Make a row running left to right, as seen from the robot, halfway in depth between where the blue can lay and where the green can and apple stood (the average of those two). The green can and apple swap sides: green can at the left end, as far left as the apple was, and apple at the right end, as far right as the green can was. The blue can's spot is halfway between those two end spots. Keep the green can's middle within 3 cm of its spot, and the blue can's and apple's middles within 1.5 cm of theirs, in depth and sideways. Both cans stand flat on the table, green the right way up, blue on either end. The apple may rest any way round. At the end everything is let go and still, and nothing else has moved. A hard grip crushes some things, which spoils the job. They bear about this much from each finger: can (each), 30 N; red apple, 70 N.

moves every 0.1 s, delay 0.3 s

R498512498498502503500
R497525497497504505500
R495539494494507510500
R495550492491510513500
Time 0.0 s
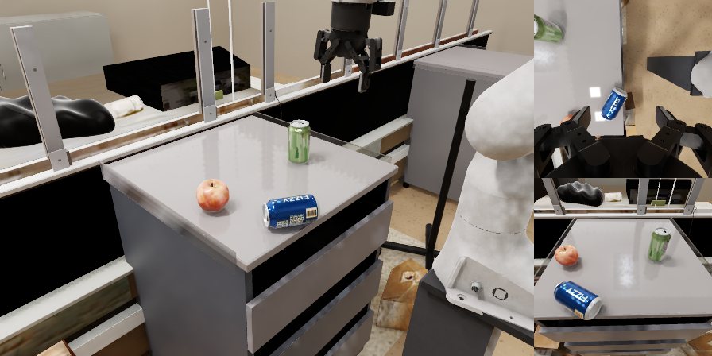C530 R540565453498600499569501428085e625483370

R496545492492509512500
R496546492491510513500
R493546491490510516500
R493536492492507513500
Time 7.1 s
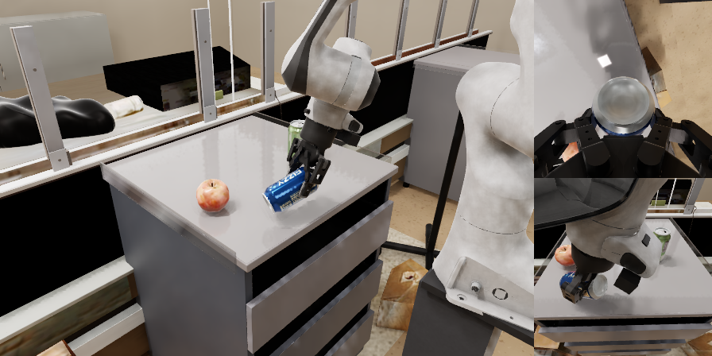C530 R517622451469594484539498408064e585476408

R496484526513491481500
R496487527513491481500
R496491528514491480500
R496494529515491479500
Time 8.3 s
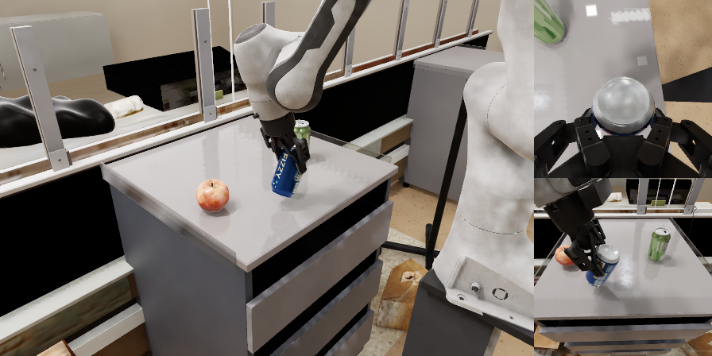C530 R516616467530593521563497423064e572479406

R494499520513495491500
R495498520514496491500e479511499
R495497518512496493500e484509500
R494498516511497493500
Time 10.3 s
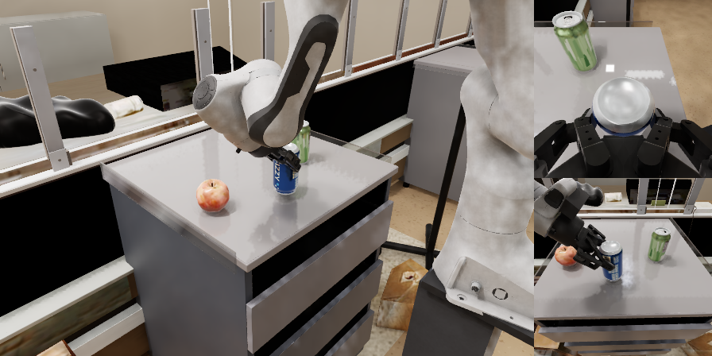C530 R514619477550570551572500430064e553488402

R501499498
R501499499
R502500499
R502500499
R502500499
R502501499
R502501499
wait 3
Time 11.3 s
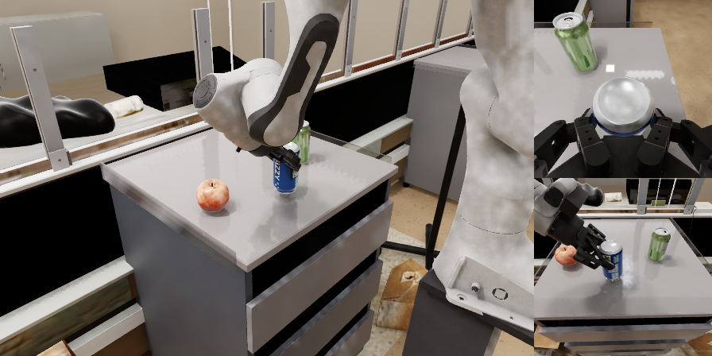C530 R514619477550570551572500430064e553488402

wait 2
R499503500
R499506500
R499508500
R498509499
R498509500
R497508500
R497508501
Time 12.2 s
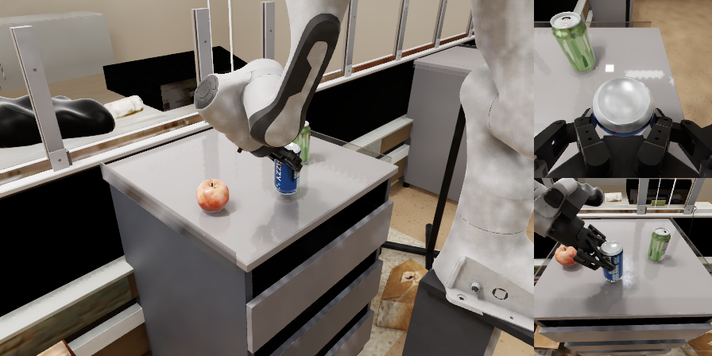C530 R514619476550570551572500430064e553488402

R497507501
R497507501500500501522
R497507501500500500522
R498498501500500500521
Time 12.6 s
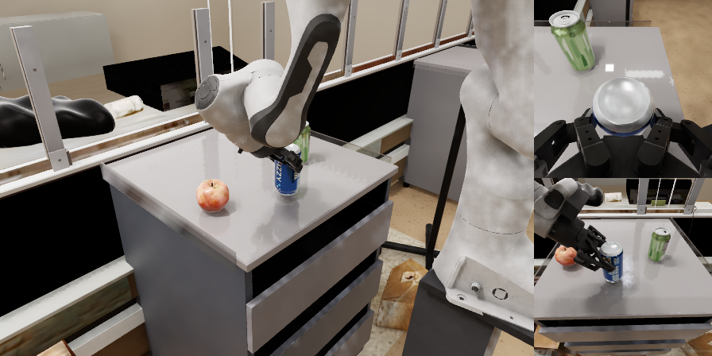C530 R514620476550570551572499430064e553488402

R498488501500500500509
R498473501
R498457501498499501500
R498448501497498502500
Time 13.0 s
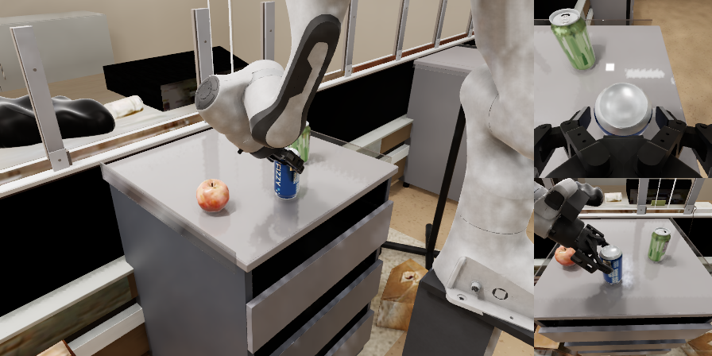C530 R514620476549571551572500431085e554487402

R499444500494496504500
R502452508493495504500
R507462515492494504500
R513476527490493505500
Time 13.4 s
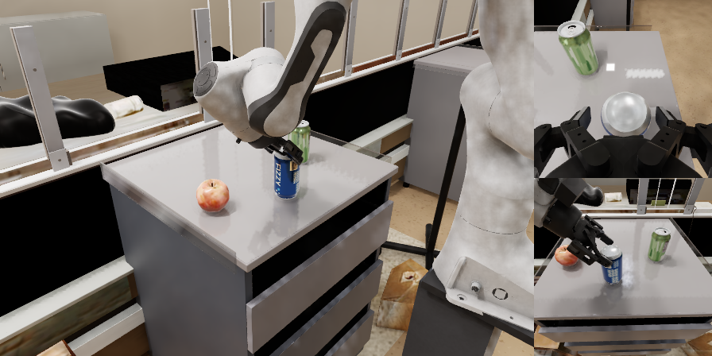C530 R513612476548572550572500431085e559485403

R516486537489493506500
R514493536490493506500
R513496538489493507500
R511498538488492507500
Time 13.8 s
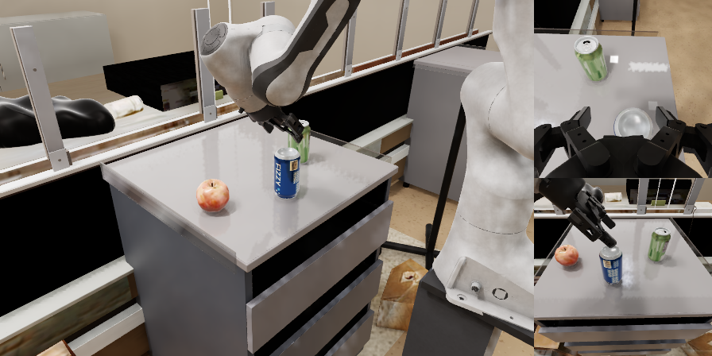C530 R513602482542578547575500434085e569480405

R509500537487492508500
R509501540486492508500
R508502543487492508500
R506502543488493508500
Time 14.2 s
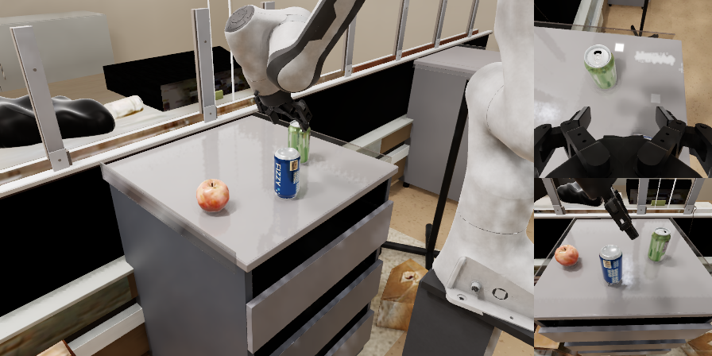C530 R517601495533584543580499440085e573479409

R504504542491494506500
R501506539493495504500
R498507533495496503500
R496508527495496502500
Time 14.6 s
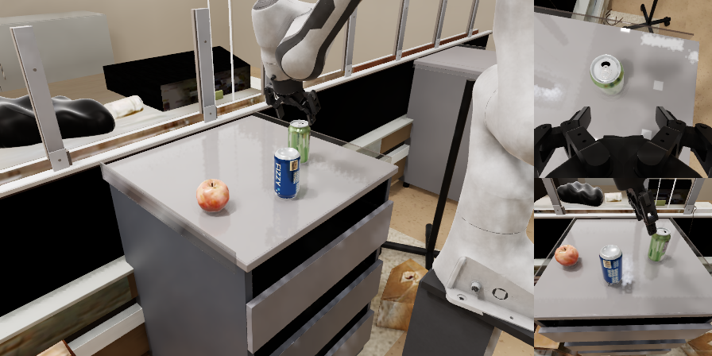C530 R521601506522592533584499446085e574479413

R494506519496497501500
R493506516497497501500
R493506514497498501500
R494507513497498502500
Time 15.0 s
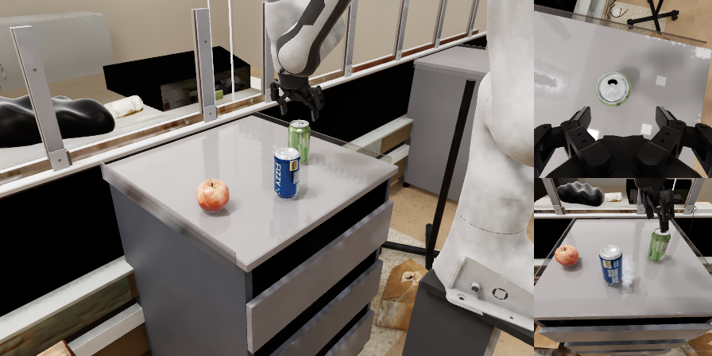C530 R523603515518594529586500449085e571481416

R495507513497498502500
R496507513498498502500
R496507513498498501500
R495506511498498501500
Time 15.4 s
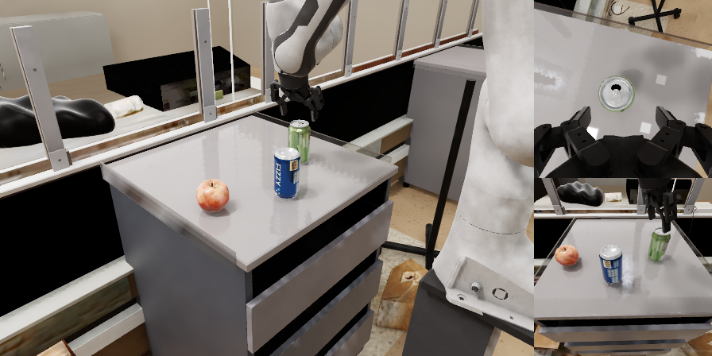C530 R523604518517595528586500450085e569483418

R493504509498498501500
R492503507
R492502506
R493501505
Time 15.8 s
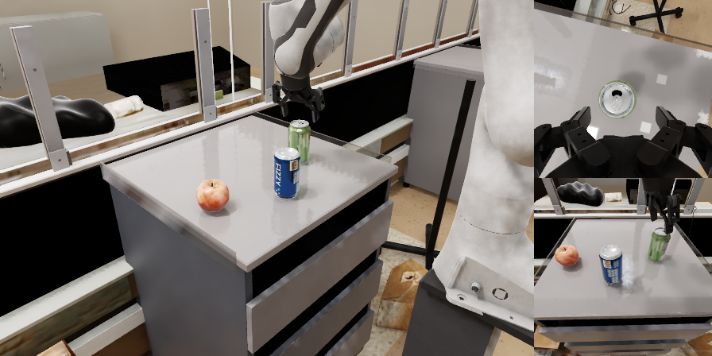C530 R524606520516595527587500450085e568484419

R493501505
R495501505
R497501503
R499501501
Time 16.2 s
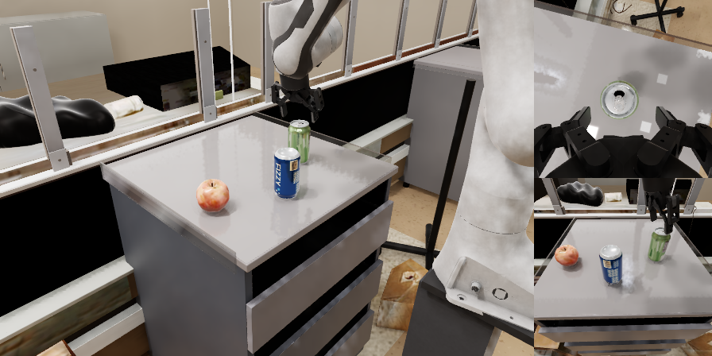C530 R523606520515595527587500451085e567484420

hold
hold
R501499499
R501499499
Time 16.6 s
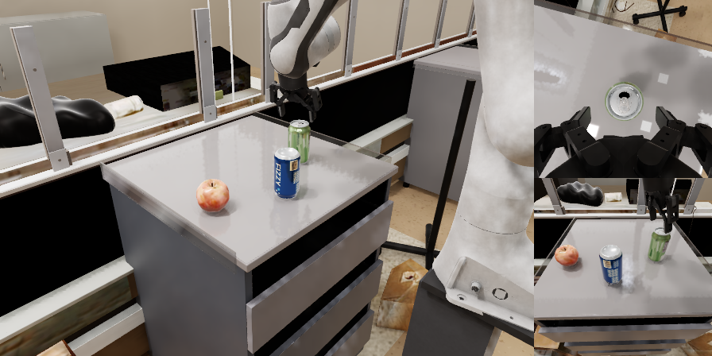C530 R522607522514595526588500452085e566485421

R501499499
R501499499
R501499499
R501499499
R501498499
R502508501
R503517502
R504528505
R504538507
R504539509
R503537509
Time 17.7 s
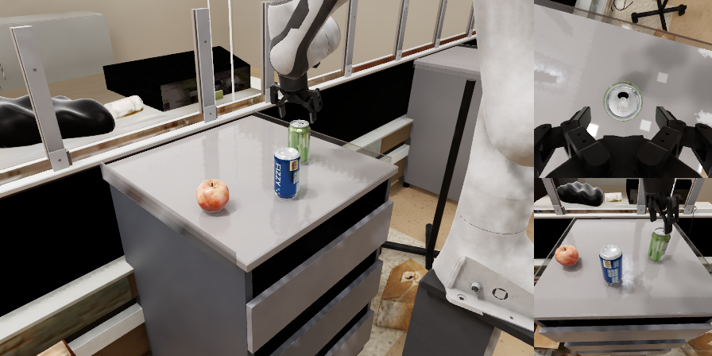C530 R523609522515596525587499451085e564486422

R502529508
R499520507
R497511506
R496505505
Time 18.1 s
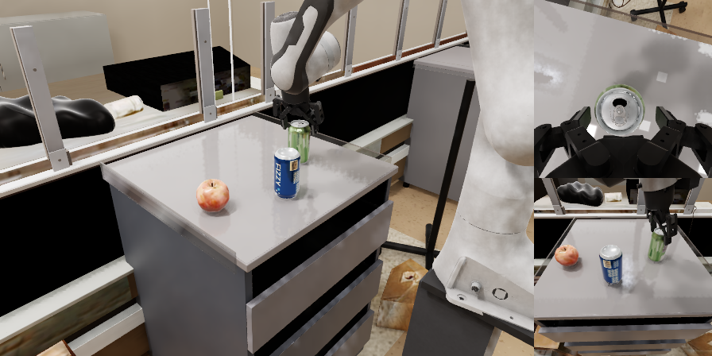C530 R525618523515596524587499451085e561489425

R496502504
R497501504
R498502503
R499503502
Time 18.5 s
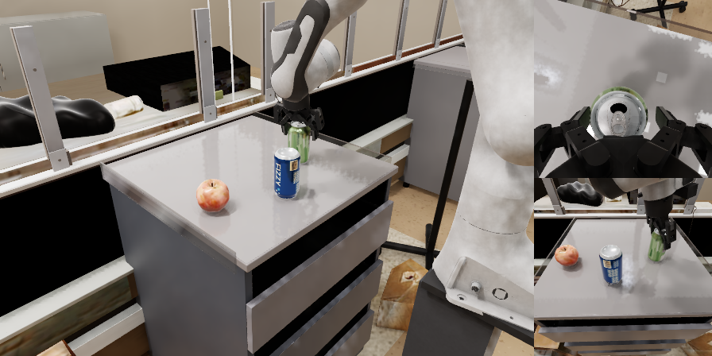C530 R525621524516596525587498451085e559491427

R500503501500500500478
R500502500500500500478
R499493500500500500479
R499483500500500500494
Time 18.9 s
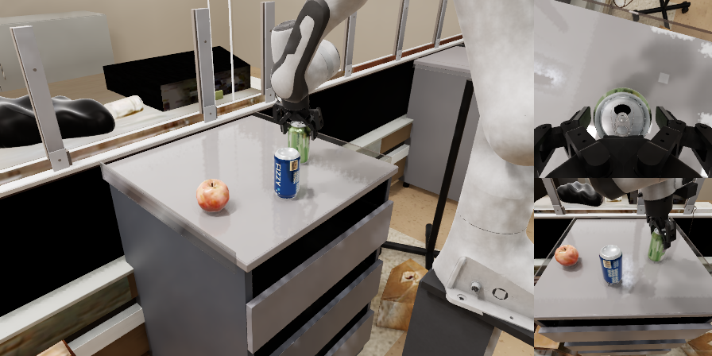C530 R525622525514596526588500452085e558492427

R498467498
R498452495
R496437488
R494428482
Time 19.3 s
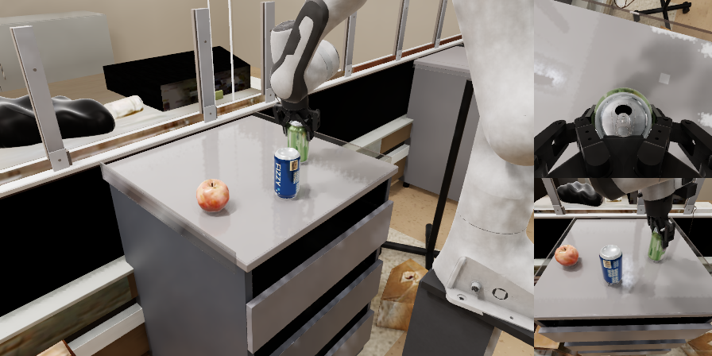C530 R523621526514595526588501452063e559491426

R492431476
R490440472
R496461477
R503478484501502498500
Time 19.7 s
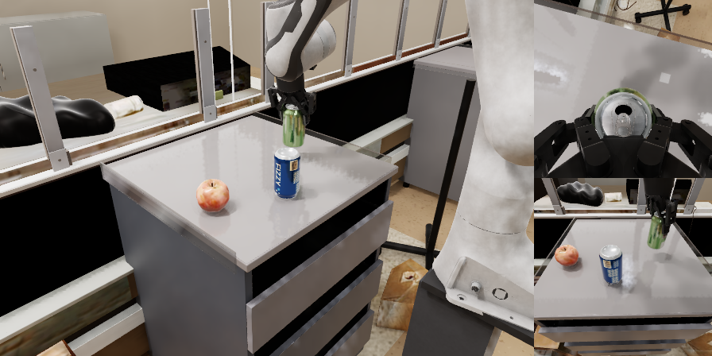C530 R520607525513596526588501453063e564487423

R509491491501503497500
R512497495501503497500
R512498495501503497500
R512498495501503497500
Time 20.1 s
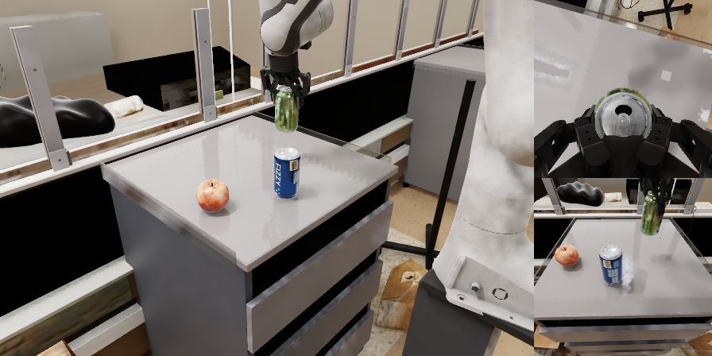C530 R515595520511596525589502454063e570482418

R509498495501502498500
R506498494
R503497495
R501496496
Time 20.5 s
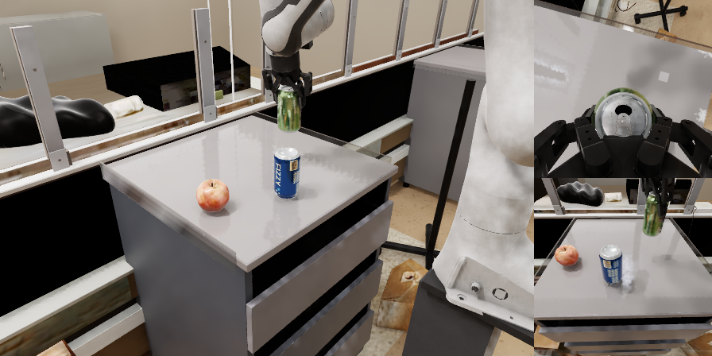C530 R517595520514596526588500452063e570482418

R501496497
R500497499
hold
hold
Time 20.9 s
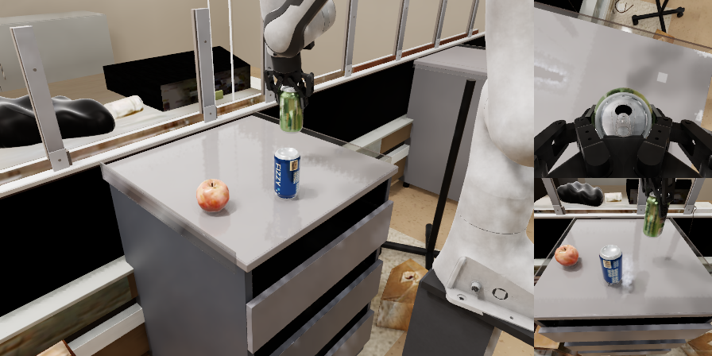C530 R518595519515596526587500451063e571482417

R500502501
R500502501
R499502502
R499501502
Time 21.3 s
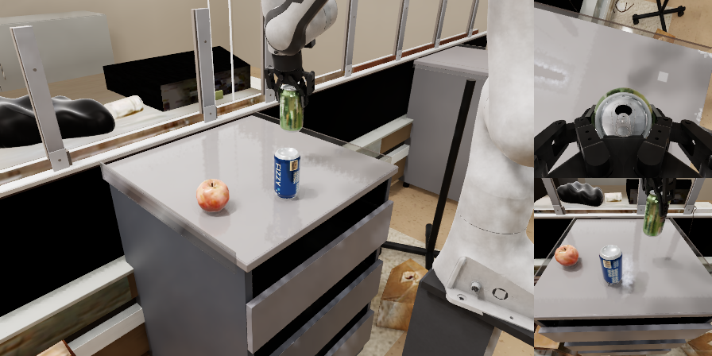C530 R518594518514596526587500451063e572481417

R499501502
R499501502
R499501502
R490501493
R481501484
R472501474
R466501466
R466501464
R468500462
R471499462
R472498461
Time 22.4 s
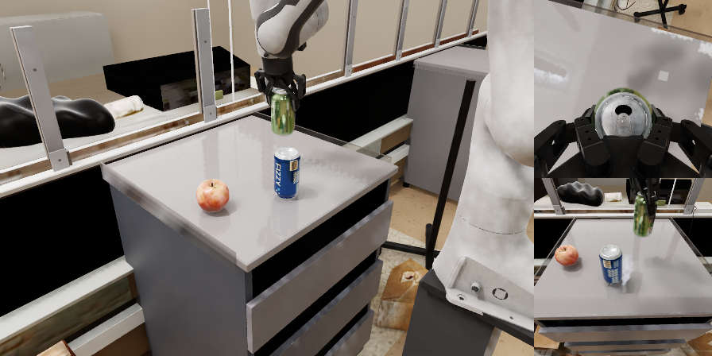C530 R509595510514595526588500452063e571481415

R481497471
R482496469
R483496466
R481496460
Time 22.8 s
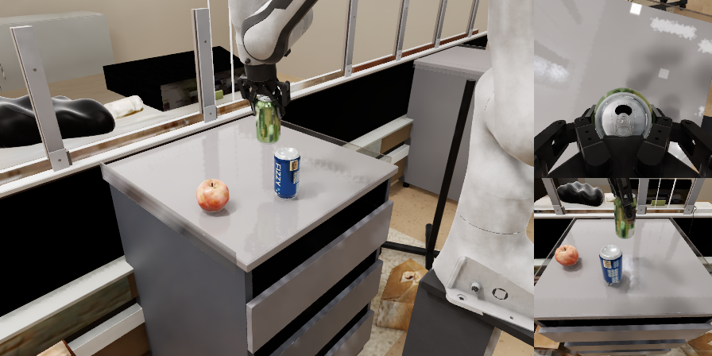C530 R501596501515595526588500452063e569481412

R485496466
R486497462
R489498460
R489498455
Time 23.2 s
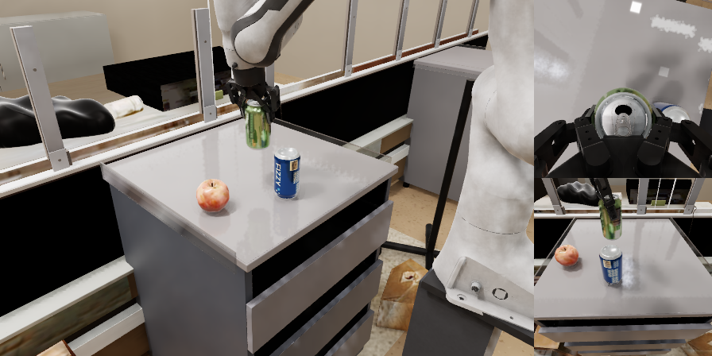C530 R493596490515595527588500452063e568481410

R492498463
R494498460
R497498458
R498499453
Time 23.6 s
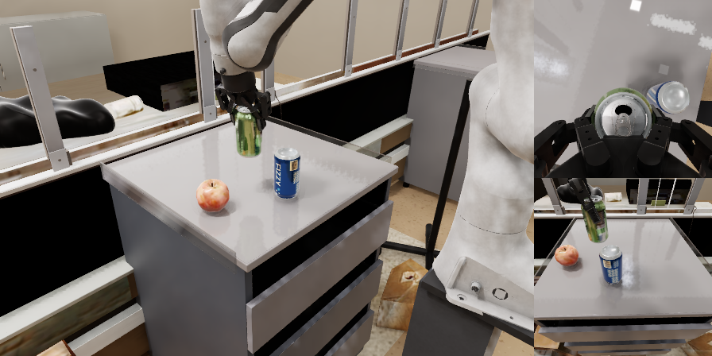C530 R489596481515595527587500452063e569480408

R500498461
R501500459
R502501458
R502503453
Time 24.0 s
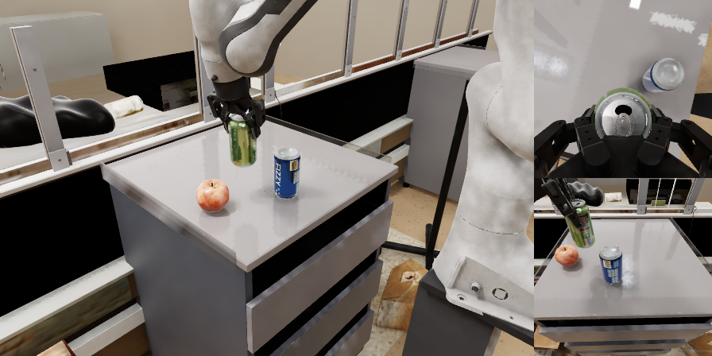C530 R486597470515595527587500452063e570480405

R503502463
R502506463
R503511463
R503512466
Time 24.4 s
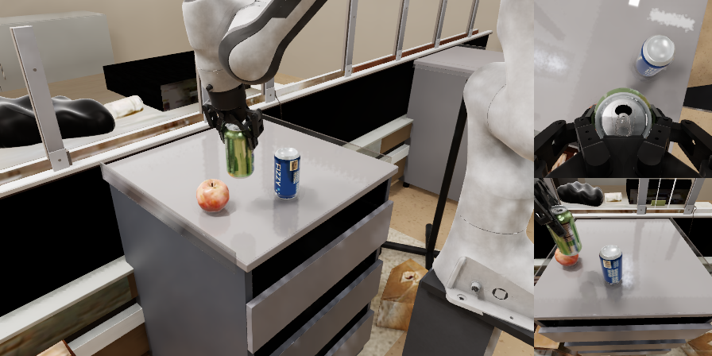C530 R485599458515595526587500452063e572479403

R502522470
R500531476
R499538486
R499544494
